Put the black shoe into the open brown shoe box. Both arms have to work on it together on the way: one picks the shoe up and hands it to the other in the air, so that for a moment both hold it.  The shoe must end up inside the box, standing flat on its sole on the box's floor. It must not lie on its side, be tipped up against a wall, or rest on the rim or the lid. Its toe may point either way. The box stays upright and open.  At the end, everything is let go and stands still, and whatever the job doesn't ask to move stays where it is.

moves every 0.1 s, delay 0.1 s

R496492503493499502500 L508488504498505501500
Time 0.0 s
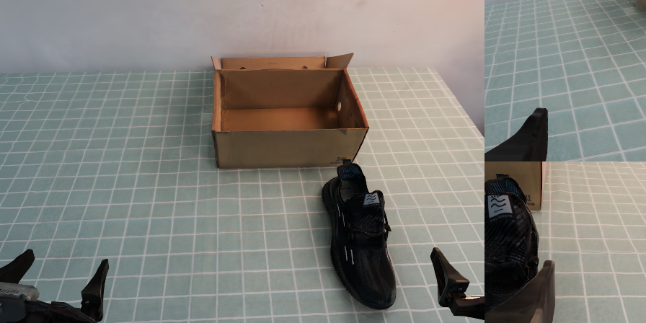C551 R584610295500535594600495502101 L439608293505534594598514489101

R491484506487498505500 L517476507495511503500
R483473517477497507500 L527464514494516504500
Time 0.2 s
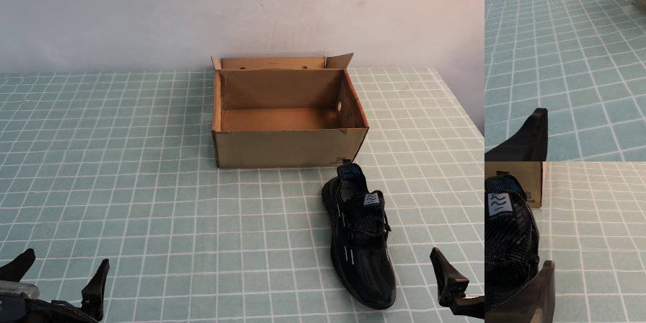C551 R583608296499541591600496503101 L440605293509536593598514485101

R478468526472496508500 L533459518493519505500
R471474539467497507500 L537463523493519506500
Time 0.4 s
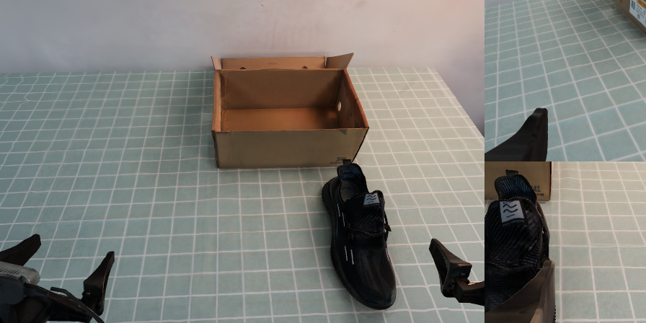C551 R580603299495554584600501506101 L445599296517540590595516475101

R467482547465498506500 L539466525493520507500
R463498554465500503500 L542472526493519507500
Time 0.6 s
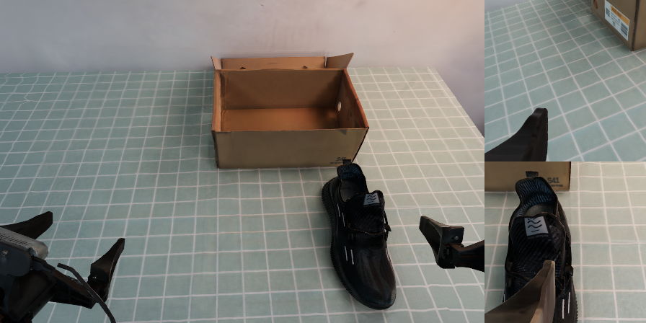C551 R575599303491565575600506507101 L450594299524543587593517466101

R461509558465501499500 L544475527494519507500
R458523554468501498500 L547481526494518506500
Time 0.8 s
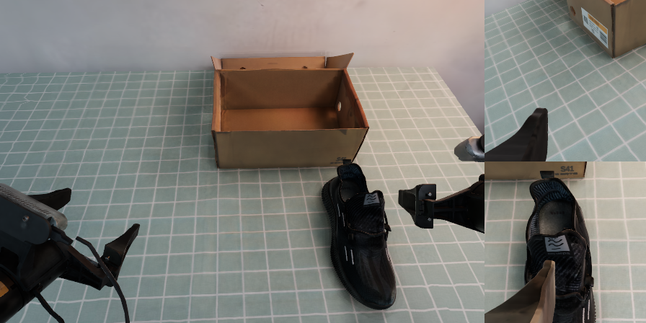C551 R567598314489582557599509506101 L458588304532549581586520453101

R459530549471502497500 L548485524494517506500
R468530536477501496500 L543490519495514504500
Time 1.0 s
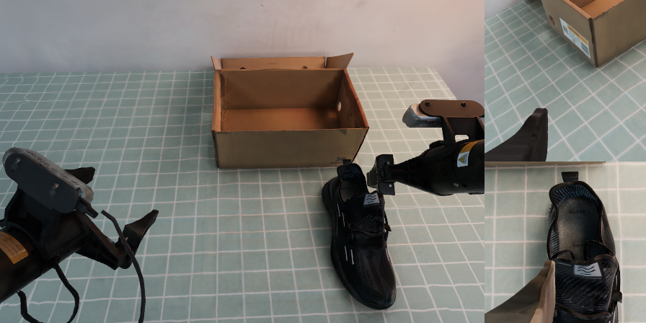C551 R561602321491589544600508504101 L464586307537552577582522447101

R475525525483501496500 L536494515496511503500
R486515512490501497500 L522498509498507502500
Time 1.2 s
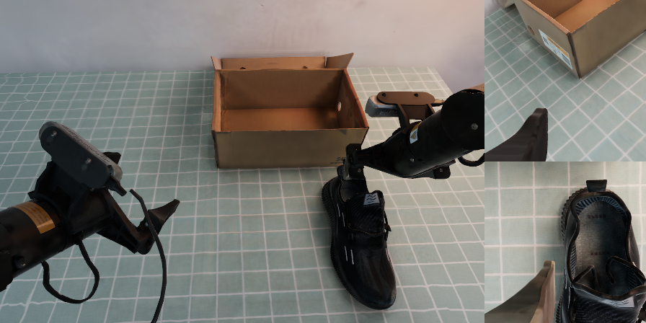C551 R556607327493594533600506503101 L470584310542555573577521440101

R494507504495501499500 L512499504499504502500
R499502501 L505499501
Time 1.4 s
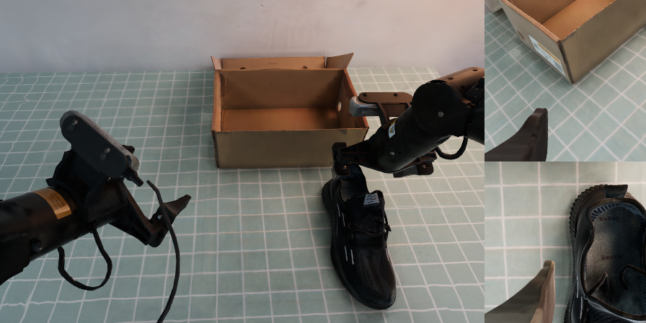C551 R553610329494596527600505502101 L474584312543556571574522437101

L504499501
L503500501
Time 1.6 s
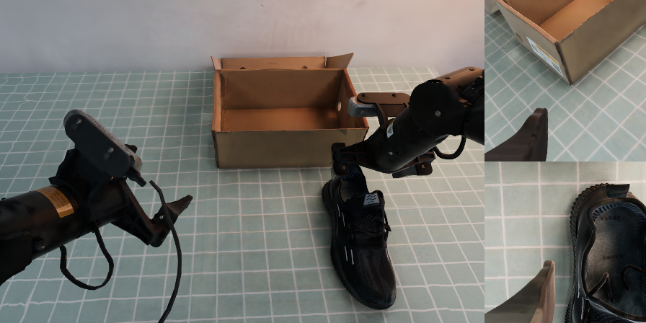C551 R553610329494596527600505502101 L474584312543556570574522436101

L503500501
L502499500
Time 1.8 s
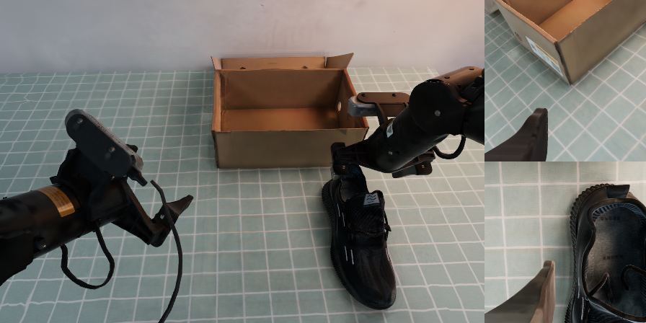C551 R553610329494596527600505502101 L474584312544557570574522436101

hold
hold
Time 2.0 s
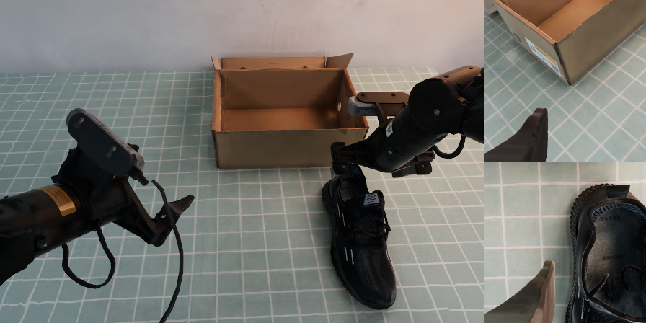C551 R553610329495596527600505502101 L475584312544556570574522436101

hold
hold
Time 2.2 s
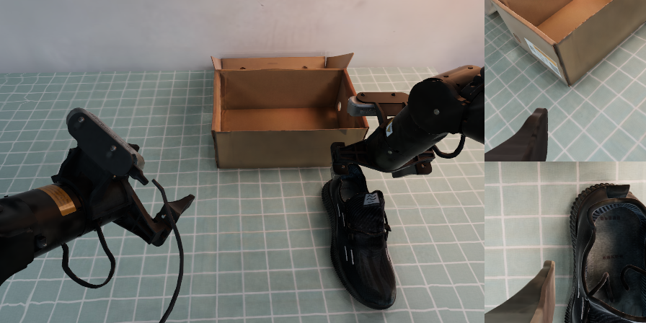C551 R553610329495596527600505502101 L475584312544556570574522436101

R501509503496500499500
R502518506492501499500
R503531509488501500500
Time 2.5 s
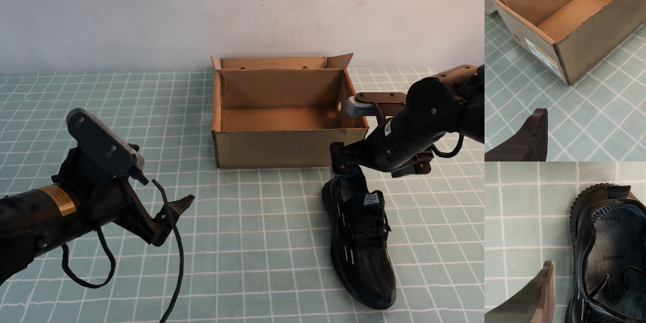C551 R553611329495597525600504502101 L475584312544556570574522436101

R503540510486501500500
R502539508489500500500
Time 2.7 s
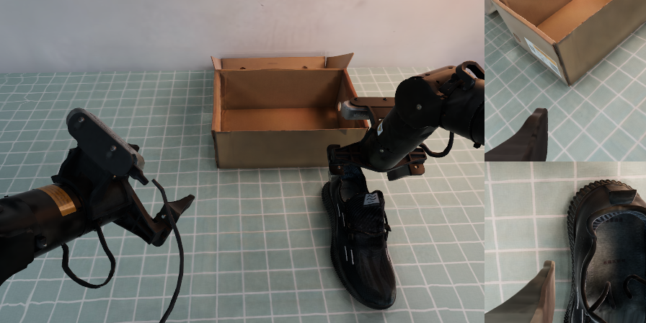C551 R554616331496598518600504500101 L475584312544556570574522436101

R501535506493500500500
R501525504
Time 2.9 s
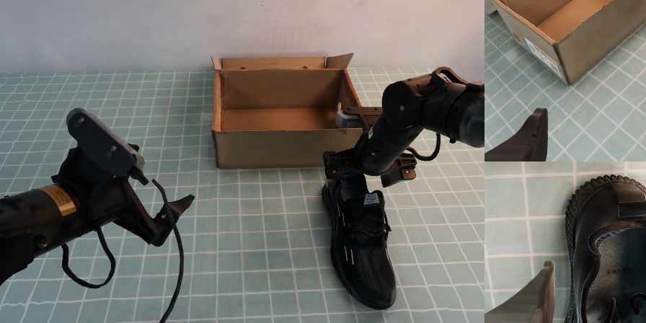C551 R554623332497599510600503500101 L475584312544556570574522436101

R500519505
R500515503
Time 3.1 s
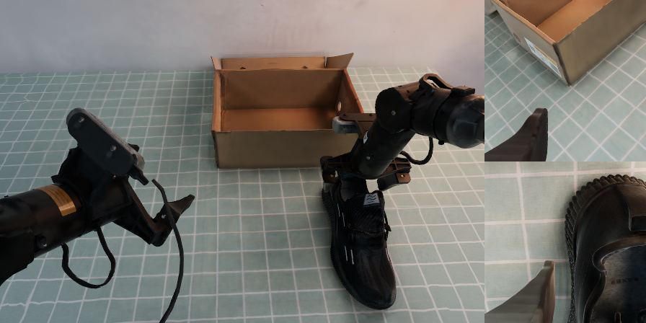C551 R554627333497600509600503499101 L475584312544556570574522436101

R501514501
R501510500
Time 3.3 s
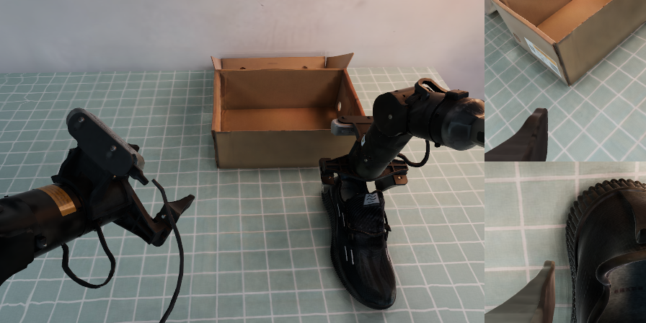C551 R554629333497600509600503499101 L475584312544556570574522436101

R501506499
R501503499500499501460
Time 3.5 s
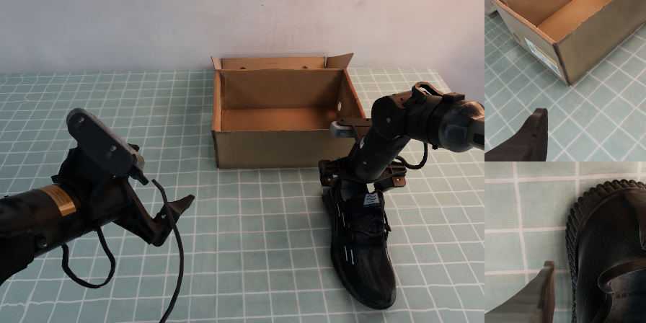C551 R554630333497600509600503499101 L475584312544556570574522436101

R501502499500499501460
R501503499500500500460
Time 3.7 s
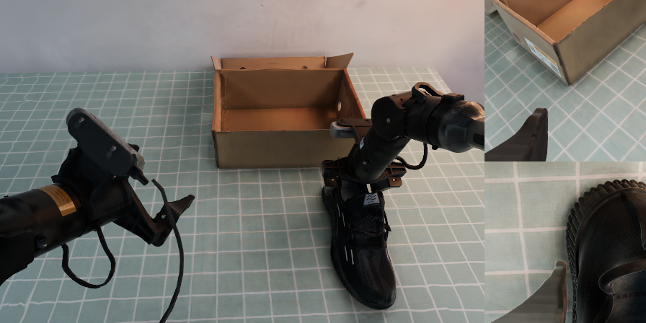C551 R554630333496599509600504500074 L475584312544556570574522436101

R502503499500500500460
R501502499500500500460
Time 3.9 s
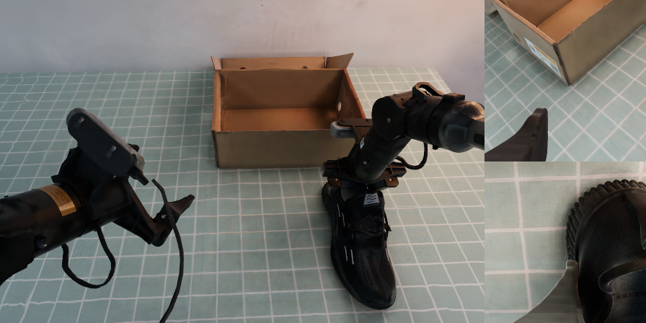C551 R554630333496599509600504500075 L475584312544556570574522436101

R501502499500500500460
R501502499
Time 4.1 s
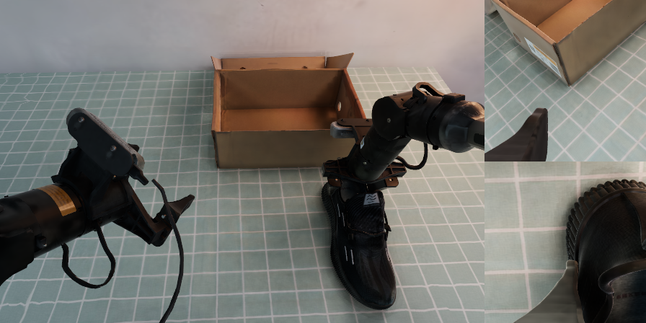C551 R554630333496599509600504500075 L475584312544556570574522436101

R501502499
R501502499
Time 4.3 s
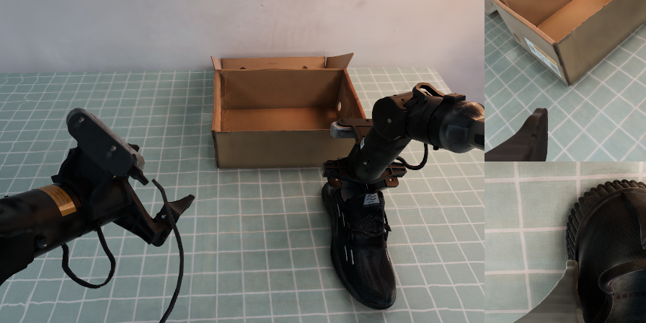C551 R554630333496599510600504500075 L475584312544556570574522436101

R501502499
R501502499
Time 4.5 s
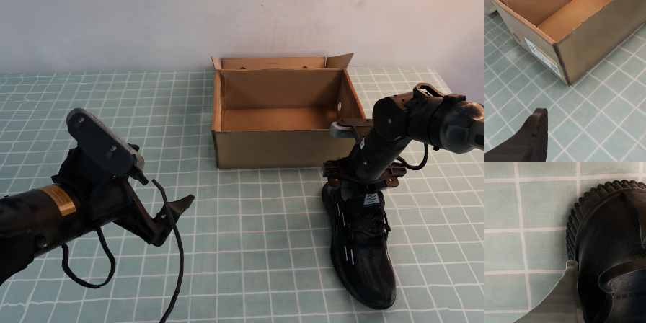C551 R554630333496599510600504500075 L475584312544556570574522436101

R501502499
R501502499
R501502499
R501491498
R501480496498500499490
R499465493498506500490
R496451492498513502490
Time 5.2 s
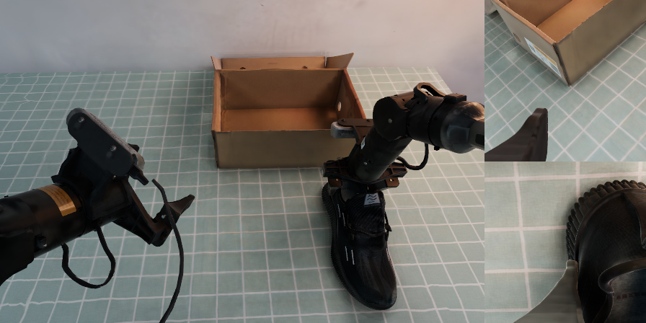C551 R554629332496600508600504499075 L475584312544557570574522436101

R492453496501522505490
R488463499502528507490
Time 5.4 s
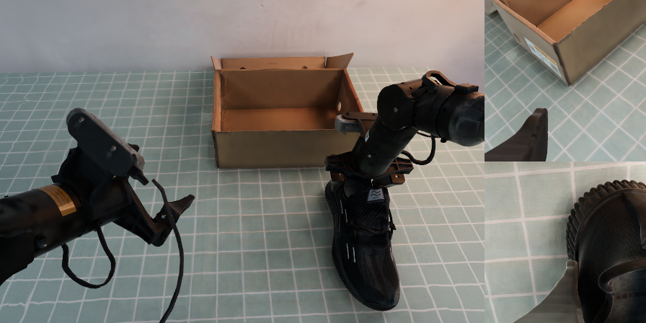C551 R554621331496600508599505489075 L475584312544557570574522436101

R486474500503531509490
R485478501503532510490
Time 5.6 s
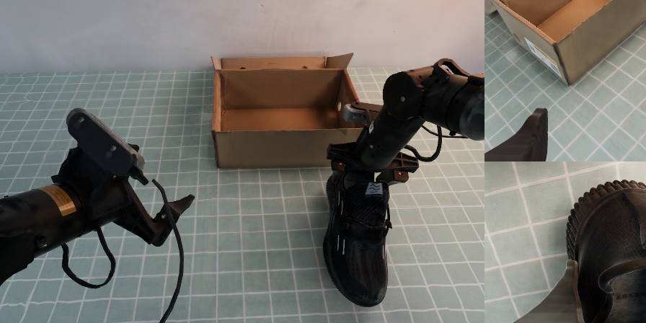C551 R552619331494599509596508472075 L475584312544557570574522436101

R483477503504532510490
R483477504504532510490
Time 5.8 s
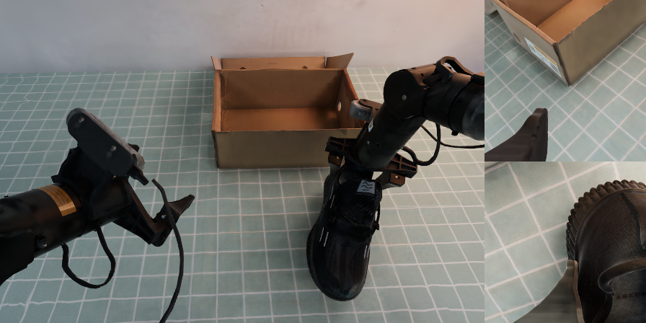C551 R550618331493599510591511460075 L475584312544557570574522436101

R483477505505533510490 L518501504500507501500
R483476506505533510490 L535502507499513503500
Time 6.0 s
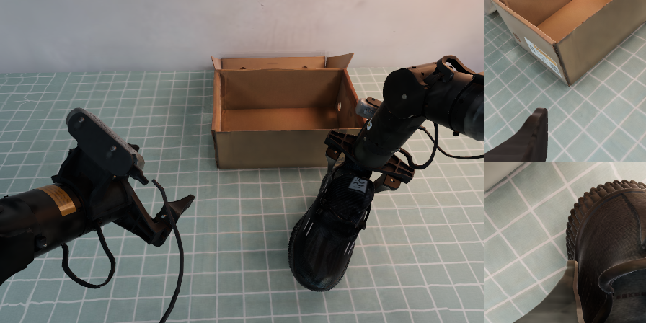C551 R547617331491599512579514441075 L475584312544557569573522435101

R483475506506533510490 L559504512500522505500
R483475506506532510490 L574503515501527505500
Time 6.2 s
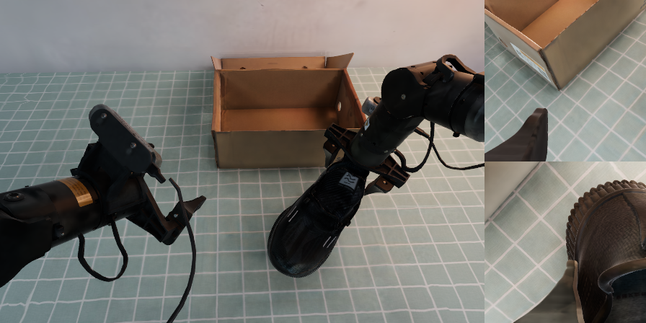C551 R545615332490598515566518427075 L483586313550560563564523427101

R484476507506530510490 L578502516502529505500
R486476507506527509490 L576501515502528504500
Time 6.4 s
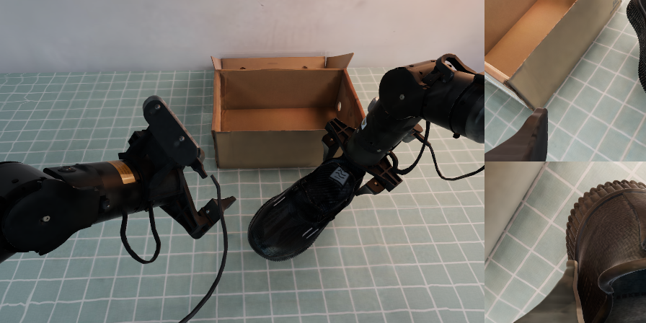C551 R543614332489598517555520419075 L493587315555563555554524419101

R489477507506522507490 L560499511502523503500
R490478507506517506490 L547501506500518502500
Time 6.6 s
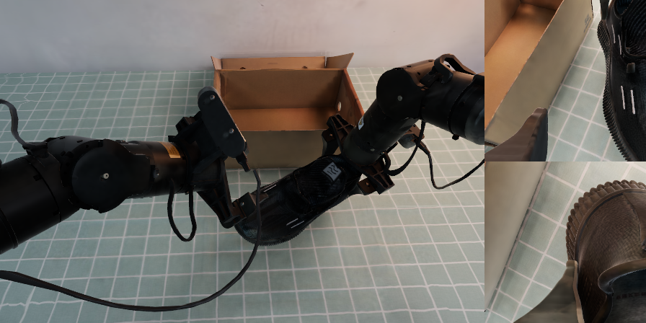C551 R541613333488597519542523412075 L505588318561564547540527412101

R492480506506510504490 L526502501500510501500
R494481506505504503490 L512501499499505500500
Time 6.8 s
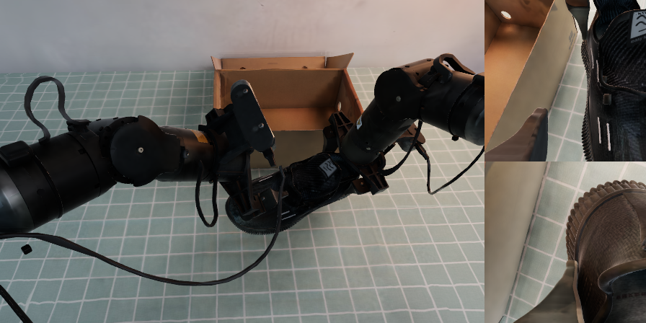C551 R540612333489597521531524408075 L513589320565565540529527408101

R495482506505501502490 L504500498
R495483505505500502490 L502499499
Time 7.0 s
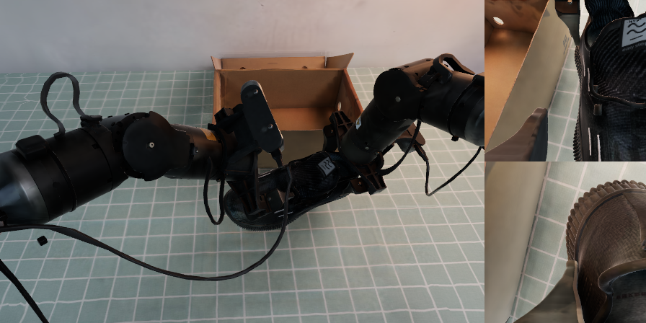C551 R540612333488597522530524408075 L514589320565565539528527408101

R495483505505500502490
R496483505505500502490
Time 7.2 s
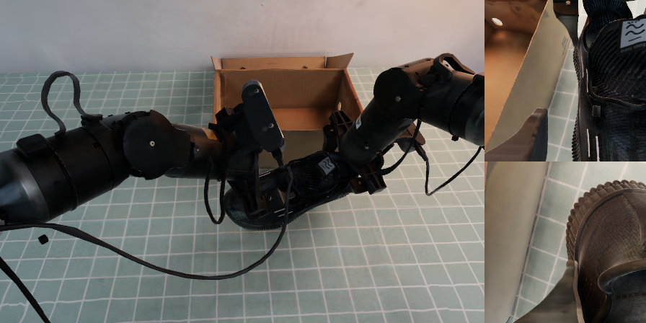C551 R540612333488597522530525408075 L514589319565565539528527408101

R496485505504500501490
R497491503
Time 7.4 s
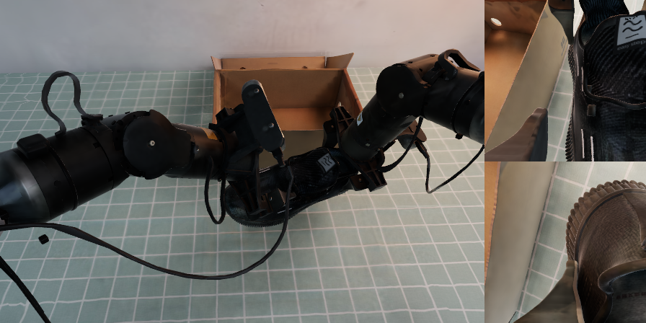C551 R539609334487596524530527409075 L514589319566565539528526408101

R499497500
hold
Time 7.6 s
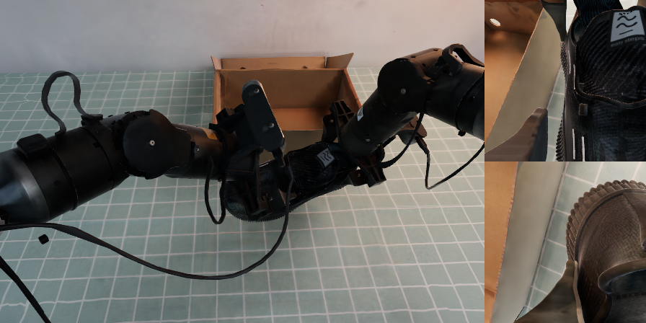C551 R539608335487596526530529409075 L514589319566565538528526408101

hold
R501501499
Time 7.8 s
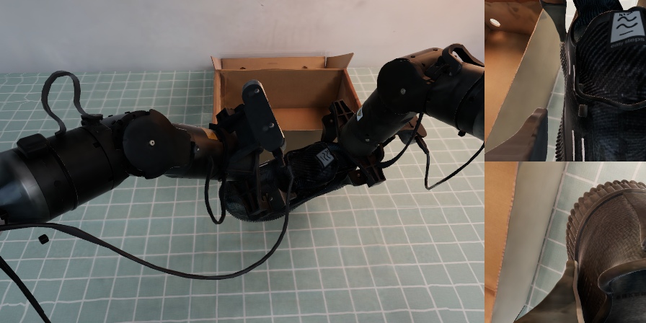C551 R539608335487596526530529409075 L514589319566565538528526408101

hold
hold
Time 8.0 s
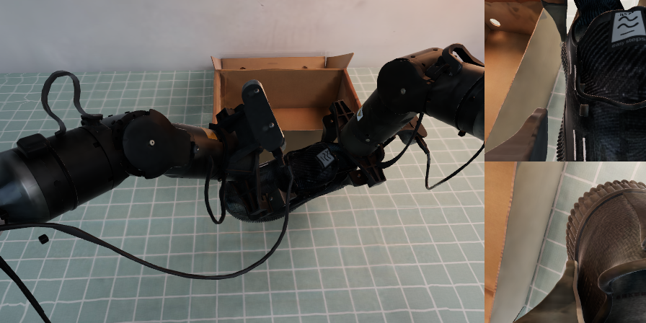C551 R539608335487596526530529409075 L514589319566565539528526408101

hold
hold
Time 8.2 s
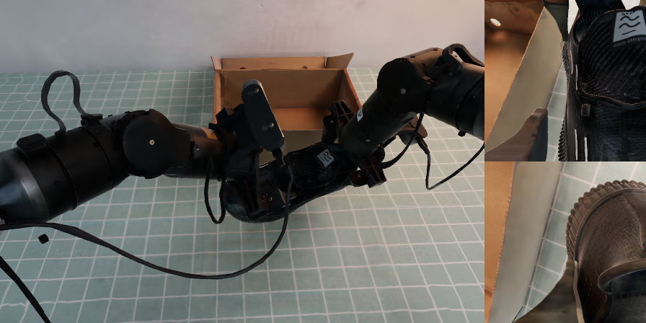C551 R539608335487596526530529409075 L514589319566565539528526408101

L508506503500499501500
L516512507499498501500
L526520512
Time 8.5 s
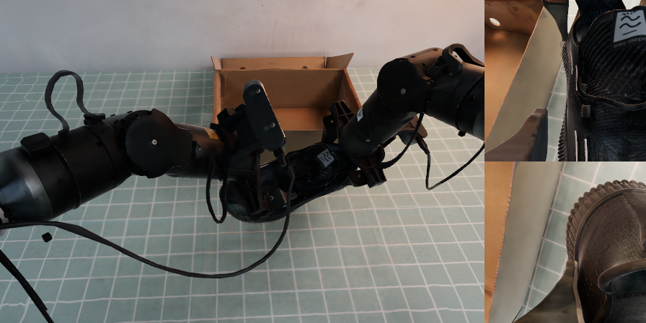C551 R539608335487596526530529409075 L516590320565566538528525407101

L532524516500498500500
L531522517
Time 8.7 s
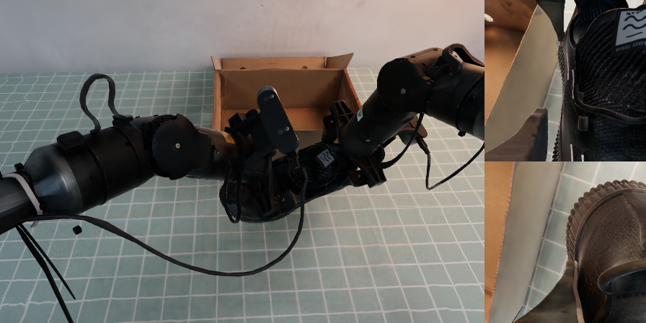C551 R539608335487596526530529409075 L519594321565567537529524407101

L526519515
L520514513
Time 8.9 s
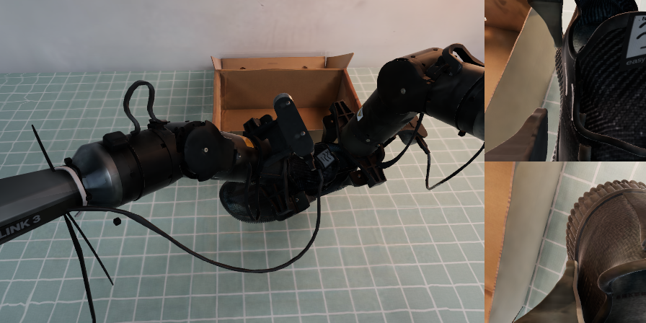C551 R539608335487596526530529409075 L524599324564567537529524407101

L516510510
L512506507
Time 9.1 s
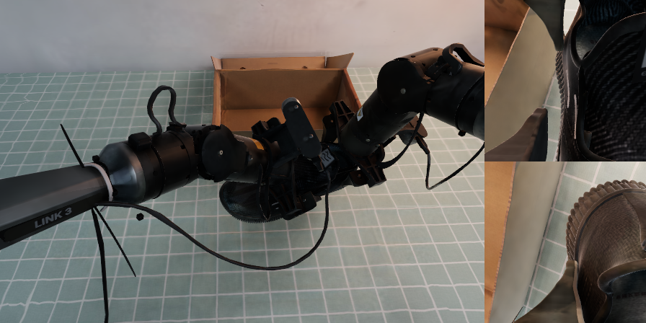C551 R539608335487596526530529409075 L527602326564568537530523407101

L510503505
L507500503
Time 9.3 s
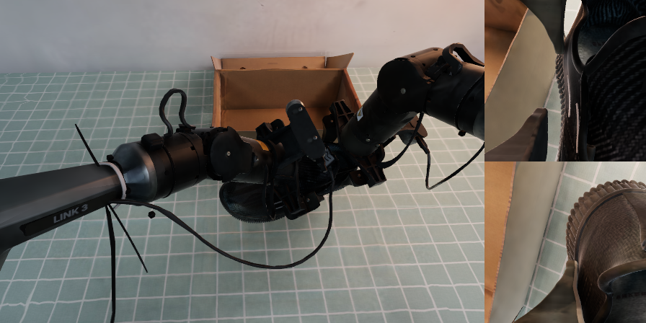C551 R539608335487596526530529409075 L529604327564567537530524407101

L505498502
L504497501502499499460
